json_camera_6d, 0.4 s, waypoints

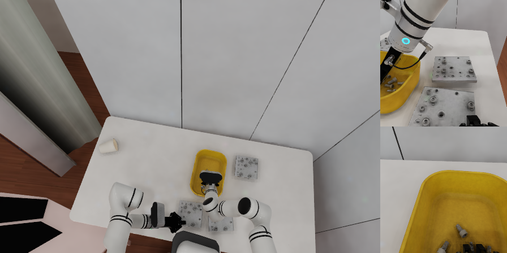R 103 270 1374, 4 -18 98, 99 10 -3, 14. L -30 449 1233, 79 23 56, 7 89 -46, 0. Camera 1359, 2 -46 -89
{"right": {"position": [0.103, 0.270, 1.374], "rotation": [0.095, -0.978, -0.183, 0.994, 0.102, -0.026], "gripper": 0.014}, "left": {"position": [-0.030, 0.449, 1.233], "rotation": [0.605, -0.402, -0.687, 0.069, 0.886, -0.458], "gripper": 0.000}}

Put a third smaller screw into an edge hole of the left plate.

{"right": {"position": [0.103, 0.273, 1.376], "rotation": [0.095, -0.979, -0.182, 0.994, 0.102, -0.026], "gripper": 0.000}, "left": {"position": [-0.030, 0.448, 1.233], "rotation": [0.605, -0.402, -0.687, 0.070, 0.886, -0.458], "gripper": 0.000}}
